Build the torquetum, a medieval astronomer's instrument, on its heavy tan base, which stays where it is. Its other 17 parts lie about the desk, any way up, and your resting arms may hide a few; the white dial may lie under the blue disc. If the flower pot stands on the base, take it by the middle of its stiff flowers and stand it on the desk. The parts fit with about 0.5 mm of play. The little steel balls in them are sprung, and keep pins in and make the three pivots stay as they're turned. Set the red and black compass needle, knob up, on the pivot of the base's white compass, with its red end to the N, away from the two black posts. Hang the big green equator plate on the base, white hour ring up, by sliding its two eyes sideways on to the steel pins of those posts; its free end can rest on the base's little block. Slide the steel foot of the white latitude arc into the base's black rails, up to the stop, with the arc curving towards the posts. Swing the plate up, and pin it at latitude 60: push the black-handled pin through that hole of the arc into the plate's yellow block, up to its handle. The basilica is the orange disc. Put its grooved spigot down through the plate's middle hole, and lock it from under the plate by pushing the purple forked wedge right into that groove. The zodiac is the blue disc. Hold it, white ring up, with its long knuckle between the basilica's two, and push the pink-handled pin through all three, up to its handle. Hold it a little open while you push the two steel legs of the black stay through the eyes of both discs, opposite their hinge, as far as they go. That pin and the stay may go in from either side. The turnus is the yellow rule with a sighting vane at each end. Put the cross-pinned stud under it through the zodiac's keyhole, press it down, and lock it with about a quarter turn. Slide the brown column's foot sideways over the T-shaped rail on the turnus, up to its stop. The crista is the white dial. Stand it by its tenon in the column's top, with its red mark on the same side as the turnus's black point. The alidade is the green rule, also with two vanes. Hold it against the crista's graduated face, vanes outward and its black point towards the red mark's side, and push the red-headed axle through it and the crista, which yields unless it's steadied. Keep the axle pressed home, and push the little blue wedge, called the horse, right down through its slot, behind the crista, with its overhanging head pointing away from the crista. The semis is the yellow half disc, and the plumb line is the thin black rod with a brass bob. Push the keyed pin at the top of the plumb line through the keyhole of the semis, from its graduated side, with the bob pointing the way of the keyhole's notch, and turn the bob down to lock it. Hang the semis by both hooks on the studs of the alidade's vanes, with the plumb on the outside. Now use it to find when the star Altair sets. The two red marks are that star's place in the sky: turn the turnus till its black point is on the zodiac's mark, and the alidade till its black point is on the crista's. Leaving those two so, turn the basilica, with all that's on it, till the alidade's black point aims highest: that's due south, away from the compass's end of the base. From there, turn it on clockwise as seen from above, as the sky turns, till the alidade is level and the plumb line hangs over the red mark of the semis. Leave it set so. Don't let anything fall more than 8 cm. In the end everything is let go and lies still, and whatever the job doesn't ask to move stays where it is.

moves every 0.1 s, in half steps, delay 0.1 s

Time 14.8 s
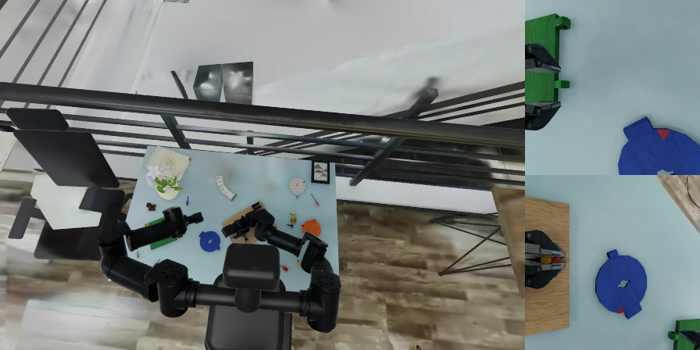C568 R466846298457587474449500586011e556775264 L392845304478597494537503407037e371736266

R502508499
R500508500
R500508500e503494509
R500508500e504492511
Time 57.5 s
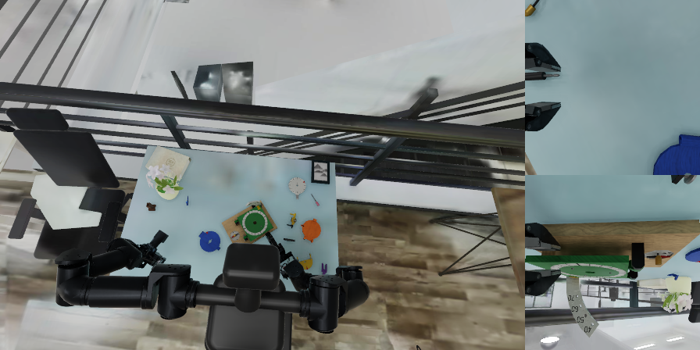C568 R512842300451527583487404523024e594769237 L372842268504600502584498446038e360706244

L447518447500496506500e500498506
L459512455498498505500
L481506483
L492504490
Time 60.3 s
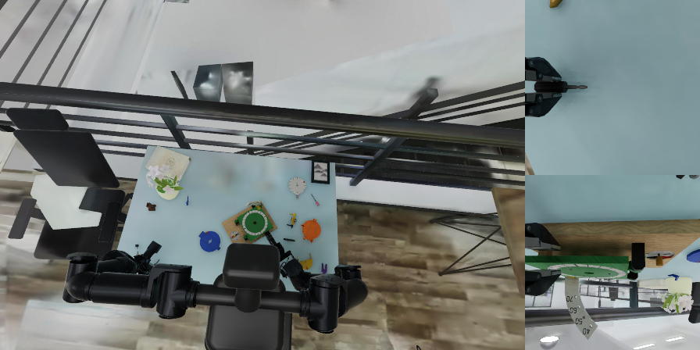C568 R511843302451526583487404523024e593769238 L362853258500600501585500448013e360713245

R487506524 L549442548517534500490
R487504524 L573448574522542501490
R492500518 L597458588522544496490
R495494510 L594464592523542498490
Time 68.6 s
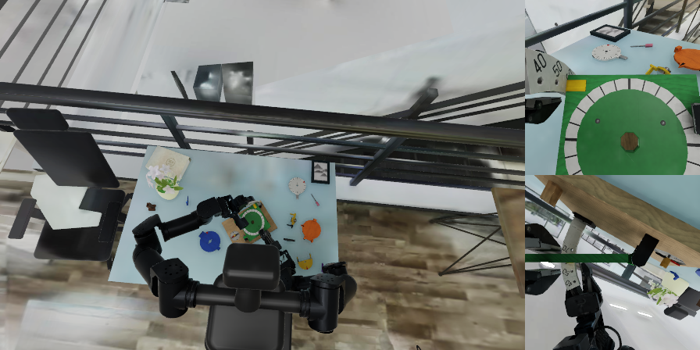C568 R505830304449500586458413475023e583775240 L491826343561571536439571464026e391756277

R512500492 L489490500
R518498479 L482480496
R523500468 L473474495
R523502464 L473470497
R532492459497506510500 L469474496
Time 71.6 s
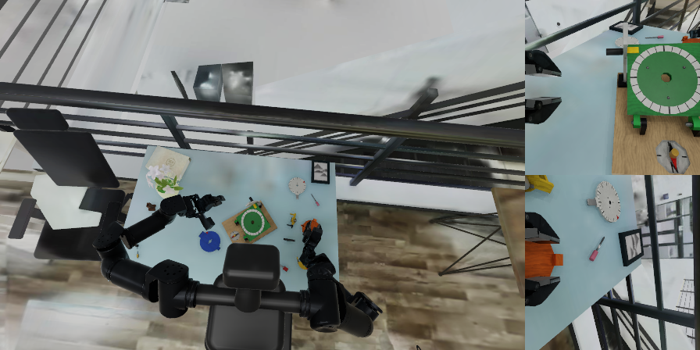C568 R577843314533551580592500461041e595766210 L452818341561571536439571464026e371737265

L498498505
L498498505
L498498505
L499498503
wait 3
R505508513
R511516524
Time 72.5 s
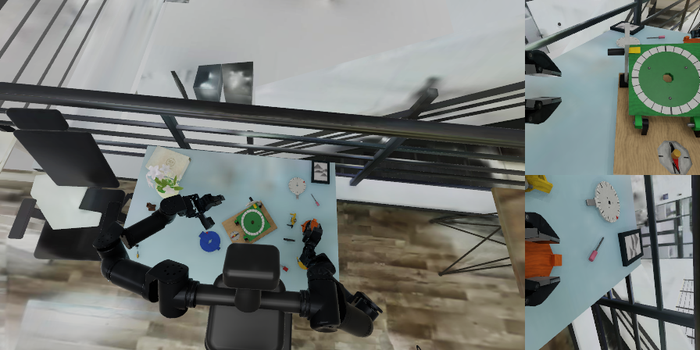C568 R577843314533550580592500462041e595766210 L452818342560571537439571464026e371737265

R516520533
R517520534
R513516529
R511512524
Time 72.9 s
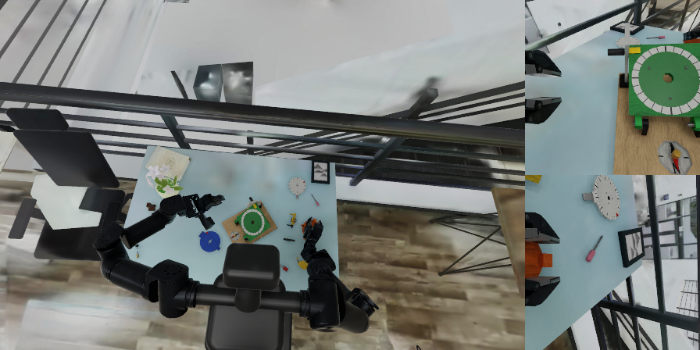C568 R579847320533551580592501462041e593769214 L452818342560571537439571464026e371737265

R507508513500500500460
R504502505500500500460
R502502499500500500470
R502502499499500498483
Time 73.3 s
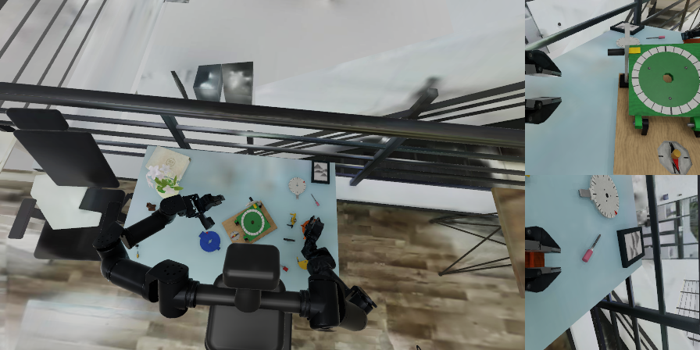C568 R580848323533551580592501462018e592770216 L452818342560571537439571464026e371737265

R502502499499500498482
R502500499500502500482
R501500497
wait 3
R499486498
R500472500
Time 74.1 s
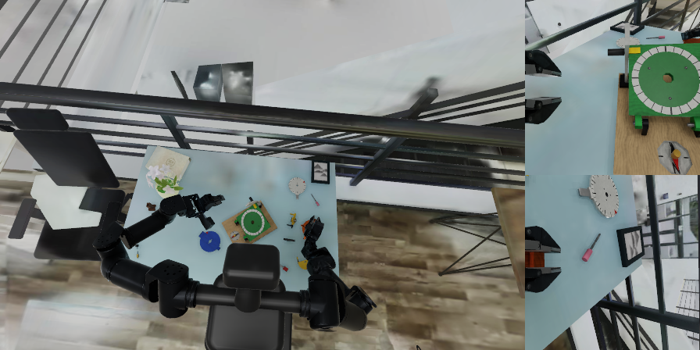C568 R580848323533550580592501461018e592770216 L452818342560571537439571464026e371737265

R491452493497486497490
R483438483496474495490
R449426471490450491490
R419424463485430486490
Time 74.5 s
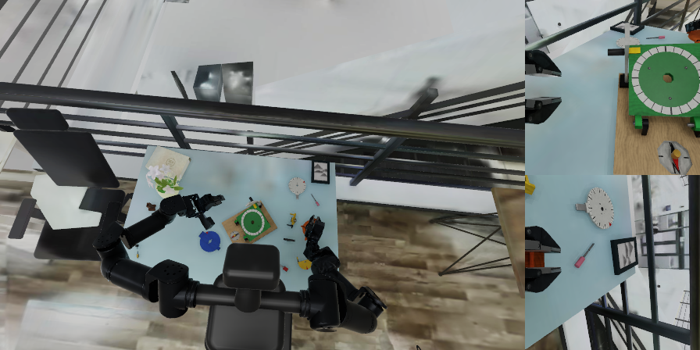C568 R576837321523552582596498474018e601761215 L452818342560571537439571464026e371737265

R395428463485420486490
R388438466485418486490
R384448472484418485490
R384450480486418486490
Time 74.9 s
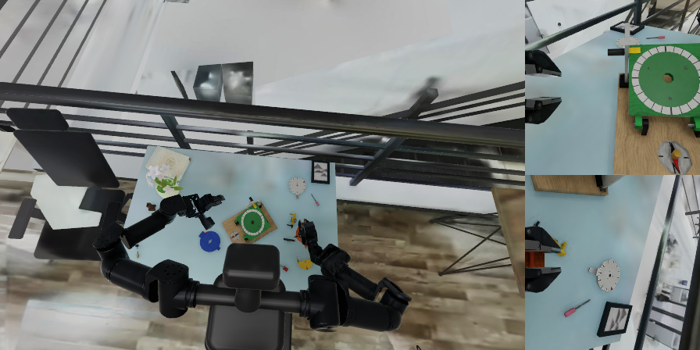C568 R554825313482562576595490530018e615745220 L452818342560571537439571464026e371737265

R382452485487420488490
R381454489487420488490
R376458493488420490490e468554571
R376460498490420489490e452562592
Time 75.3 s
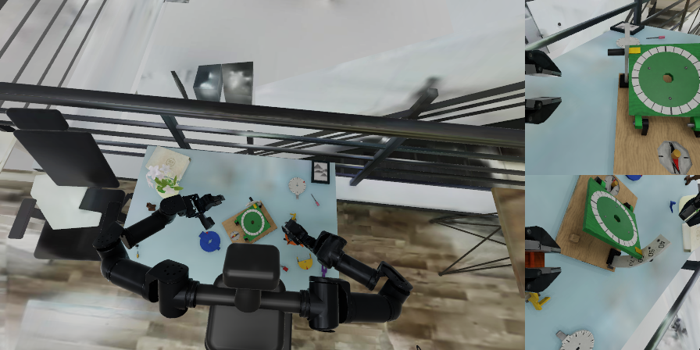C568 R530819306451574546560490579018e615744232 L452818342560571537439571464026e371737265

R373466495488422490490
R373470495488420491490
R378480497490420489490
R384490497489420487490
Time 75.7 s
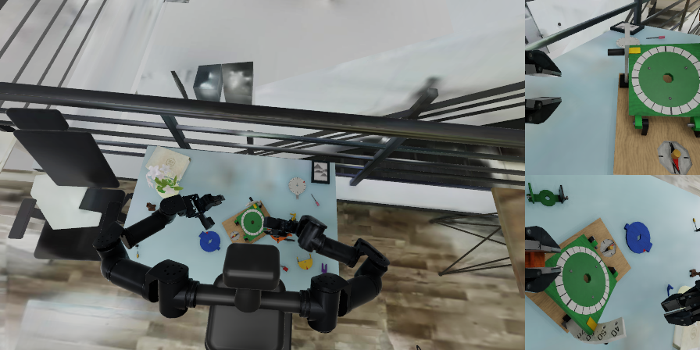C568 R506815302442581504506499600018e603754253 L452818342560571537439571464026e371737265

R387500494487418488490
R396510495489418487490
R414524497489424487490
R427536497489428487490
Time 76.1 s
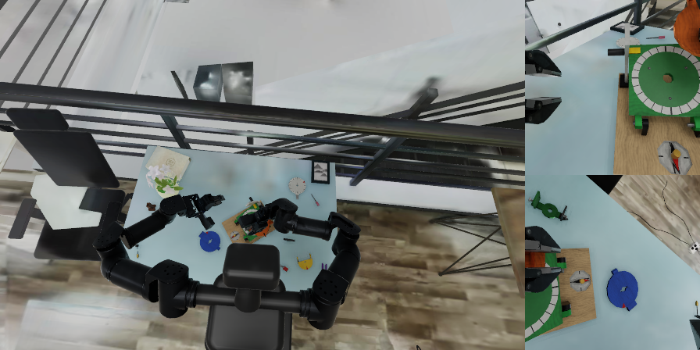C568 R485816298457583465450511586018e582753279 L452818342560571537439571464026e371737265

R457548498492446490490
R478552497495460491490
R501546502495478493490
R506536506499492496490
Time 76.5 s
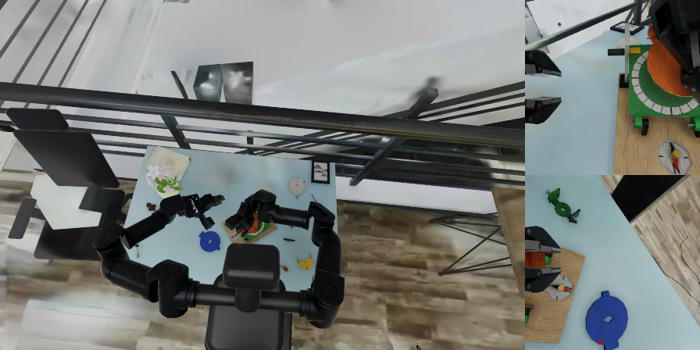C568 R477824297478582448424519562018e563752288 L452818342560571537439571464026e371737265

R513530508
R515528505
R508516504
R504508501
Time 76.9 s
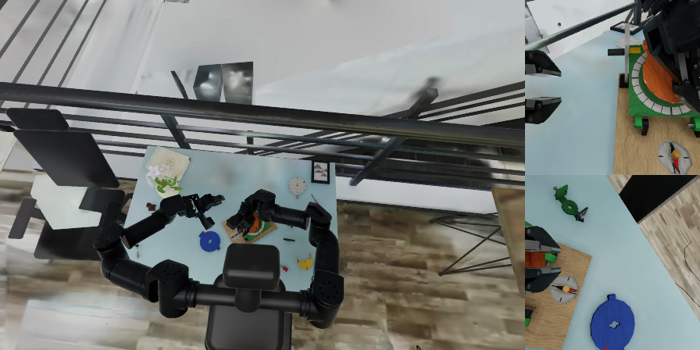C568 R478829298480583447423520560018e560753288 L452818342560571537439571464026e371737265

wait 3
R503504501
R505504502502500499490
R503504503
hold
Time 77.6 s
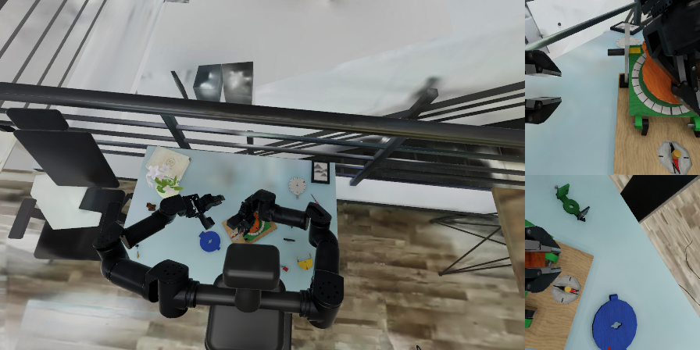C568 R479830298480583448423520561018e560753288 L452818342560571537439571464026e371737265

R503504503
R505506502
R505508502
R505508502
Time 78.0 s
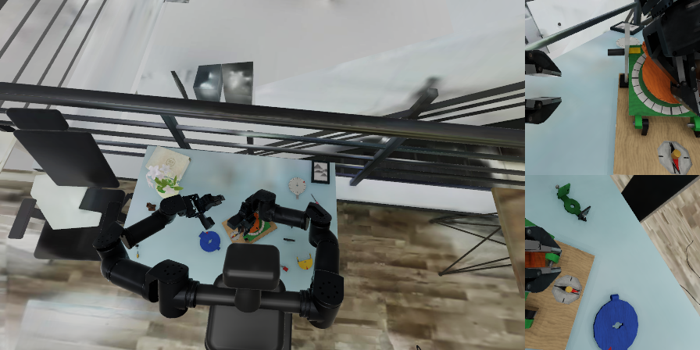C568 R479831298480583448423520561018e560753288 L452818342560571537439571464026e371737265

R506510504
R505508502
R503506501
hold
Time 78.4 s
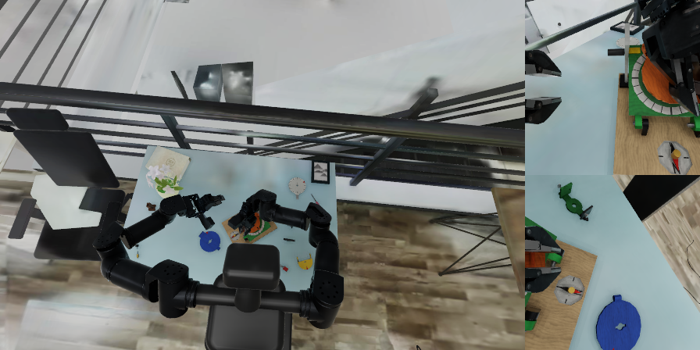C568 R480832299480583448423520561018e560754288 L452818342560571537439571464026e371737265

hold
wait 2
R503506501
R505510502
R508512504
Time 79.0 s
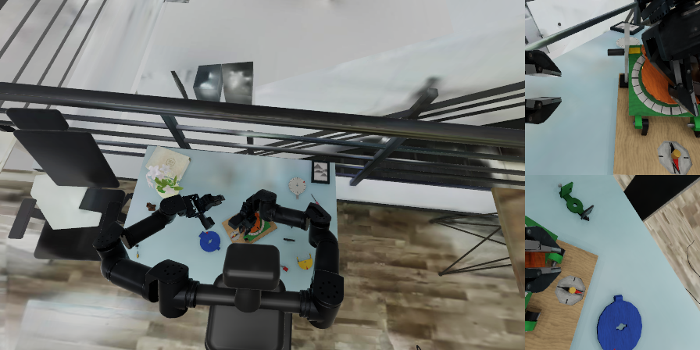C568 R480833299480583448423520561018e560754288 L452818342560571537439571464026e371737265

R506512504
R506512504
R505512502
R504506501499500498516
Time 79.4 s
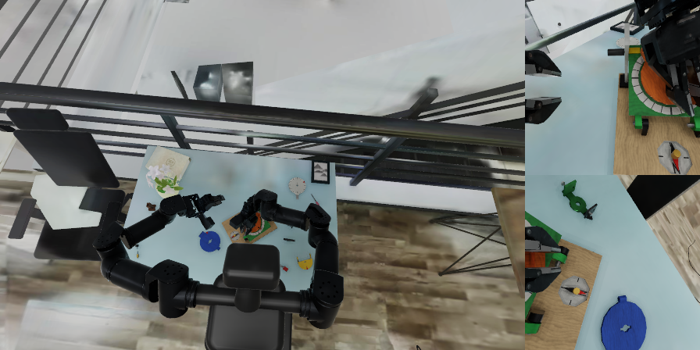C568 R482835300480583448423520561018e560754287 L452818342560571537439571464026e371737265

R502502499499500498516
R502502499499500498514
R501500502500500500505
hold
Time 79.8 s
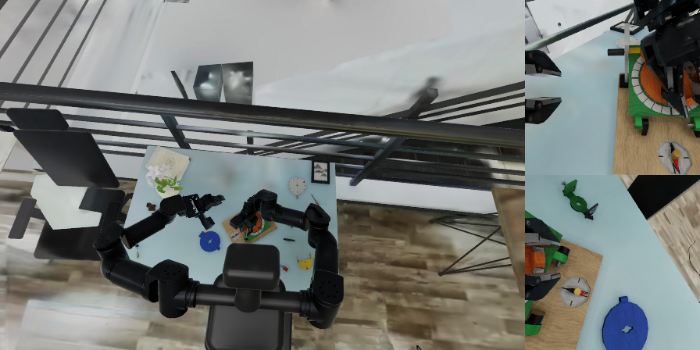C568 R482836300481583448423520561032e559754287 L452818342560571537439571464026e371737265

hold
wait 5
R503488508
R507476514
R508468523
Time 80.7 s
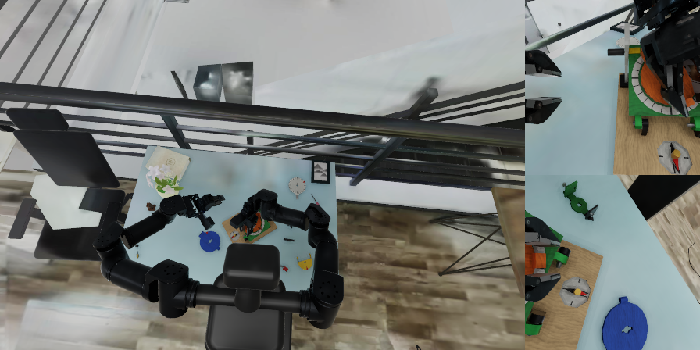C568 R482835300481583447423521560033e560754287 L452818342560571537439571464026e371737265

R509466524
R513456512498506507500
R518446502495512515500
R550454467487530534500
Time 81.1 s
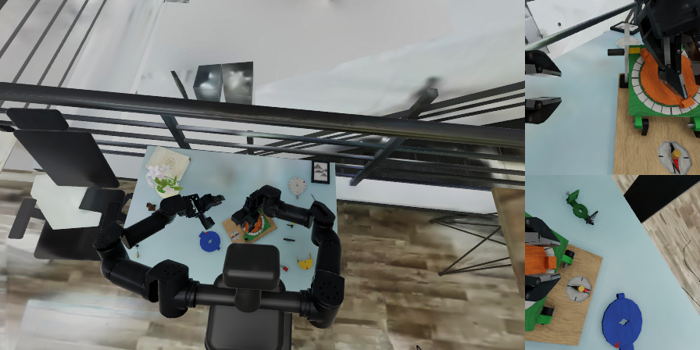C568 R484827303477581447424519562033e566752287 L452818342560571537439571464026e371737265

R574466435480546550500
R606496411472562546500
R607508407468568541500
R608520404468572530500
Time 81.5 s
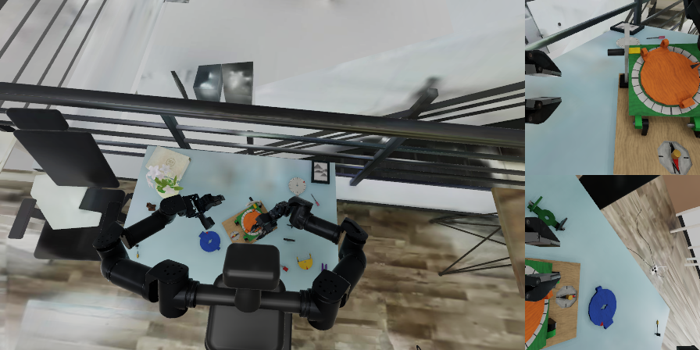C568 R497820292435560453446506584033e593753268 L452818342560571537439571464026e371737265

R605528407468576522500
R602530406467578514500e579452353
R603534408466578506500
R600534407468578499500
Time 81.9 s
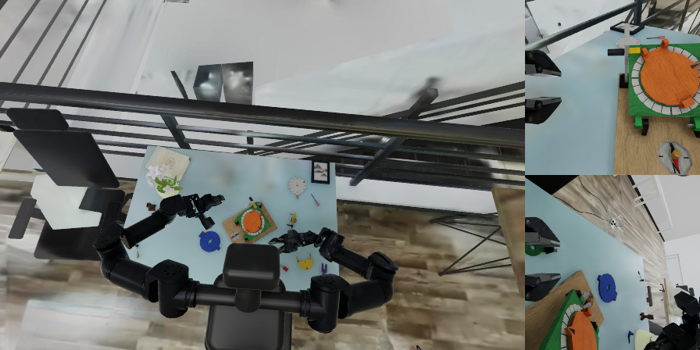C568 R516823278409540488496519598033e613746240 L452818342560571537439571464026e371737265

R598536405466578493500
R595536404466576487500
R596538406465574481500
R595536411464572477500
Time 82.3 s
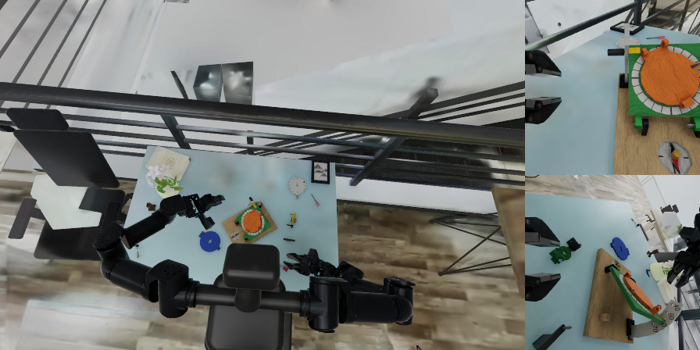C568 R536830265418547532551535579033e620734224 L452818342560571537439571464026e371737265

R594536411465570474500
R592534414465568468500
R595534415464568466500
R597532421466564463500
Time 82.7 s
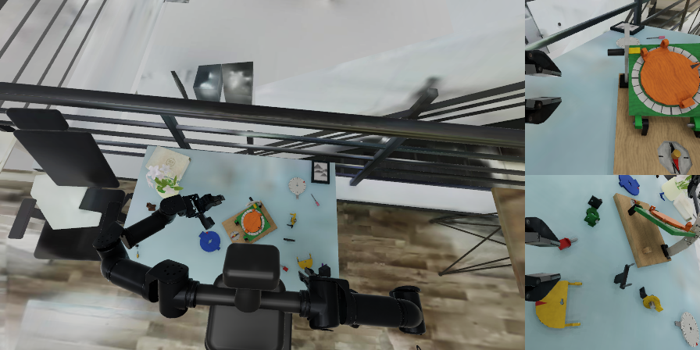C568 R557837251455571553589532532033e622726219 L452818342560571537439571464026e371737265

R599534422465560462500
R586528437471548466500
R574524450477536472500
R552516468485524482500
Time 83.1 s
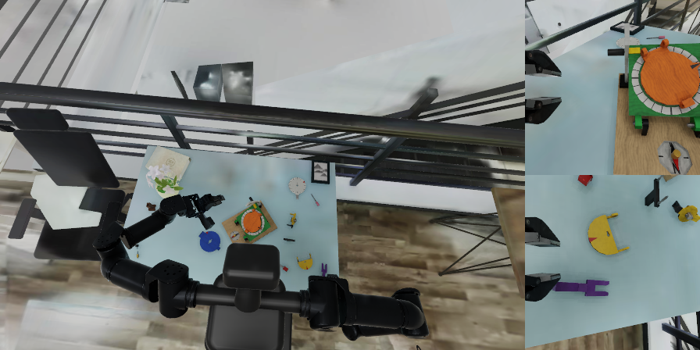C568 R576843239493588547599512493033e622725217 L452818342560571537439571464026e371737265

R533512480492514488500
R516506490496506495500
R502502495
hold
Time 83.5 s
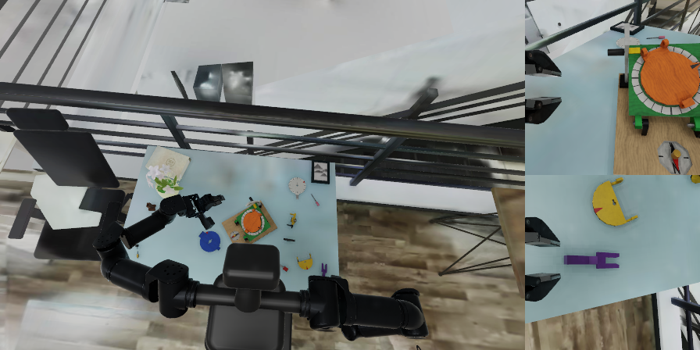C568 R584846234507591541598501480033e622725217 L452818342560571537439571464026e371737265

hold
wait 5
R502514506
R502528512
R501538521
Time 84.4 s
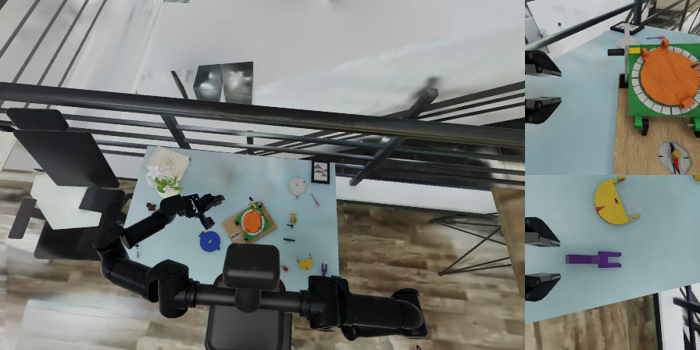C568 R584847234507591540598501480033e621726217 L452818342560571537439571464026e371737265

R501542525
R499534522
R500526519
R500514511502500499466
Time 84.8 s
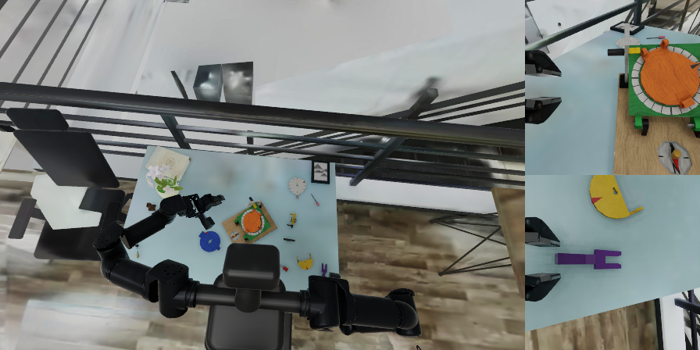C568 R584854237507591540598501480033e620731217 L452818342560571537439571464026e371737265

R499506509502500499466
R498500505502500499478
R499500504502500499487
R499502504502500499487
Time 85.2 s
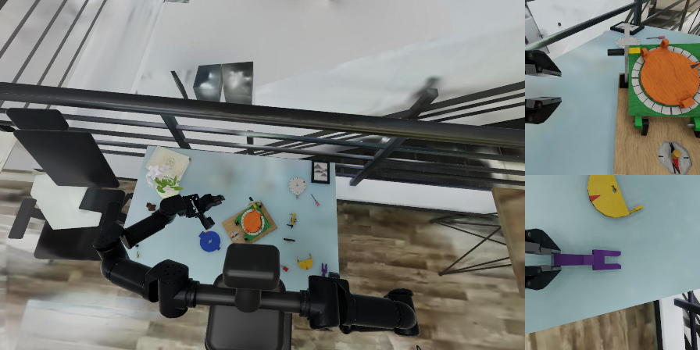C568 R584855238508591541598501480014e620732216 L452818342560571537439571464026e371737265

R499502503500500500487
hold
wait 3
R501486502
R501472502
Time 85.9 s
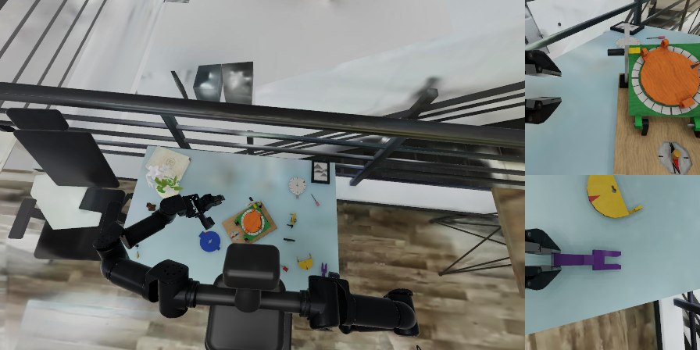C568 R584856238508591541598501480014e620732216 L452818342560571537439571464026e371737265

R500458506507490508490
R496452508514480516490
R497456514523462528490
R490464520529446539490
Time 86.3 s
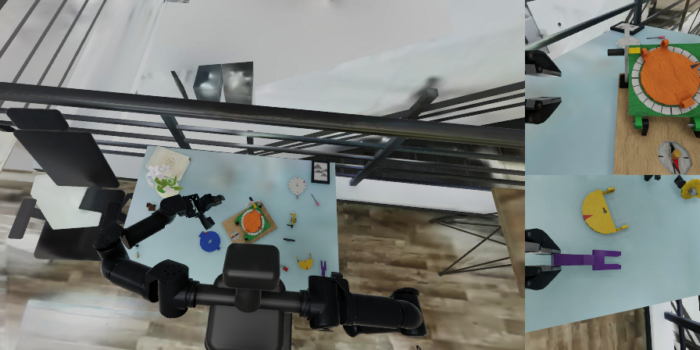C568 R582847241493587548599513492014e622726218 L452818342560571537439571464026e371737265

R494470532531436533490
R490472544534432528490
R483470566534430524490
R478472574533428520490
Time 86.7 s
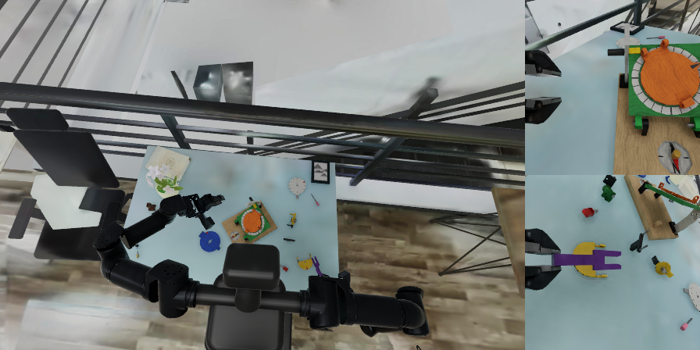C568 R578841246452571552588533535014e622723218 L452818342560571537439571464026e371737265

R472472587533426514490
R469474596532424506490
R464472606533422497490
R461472616533424490490
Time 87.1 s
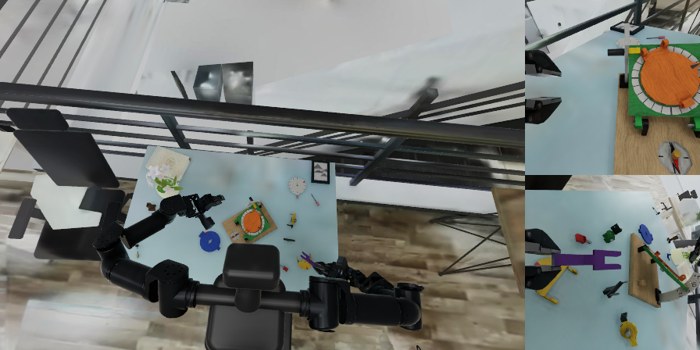C568 R570835260420555523544528585014e622728224 L452818342560571537439571464026e371737265

R457472622532426482490
R449470624531428474490
R444466628532432465490
R440466628532434459490
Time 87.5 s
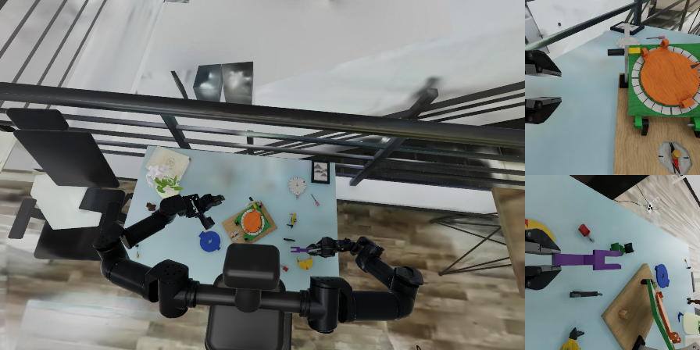C568 R562832280426567490495509599014e620732233 L452818342560571537439571464026e371737265

R436466625531442451490e474546563
R431468622534448445490e462558571
R423470617529462451490
R420474614527472456490
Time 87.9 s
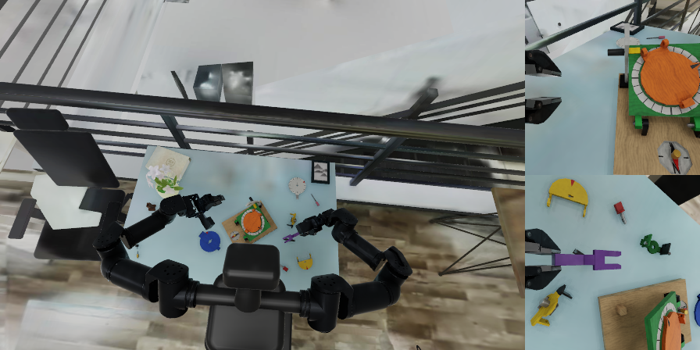C568 R553828302465592482458501591014e614741246 L452818342560571537439571464026e371737265

R415478611515484478490
R406480610505492496490
R416488604
R413492590
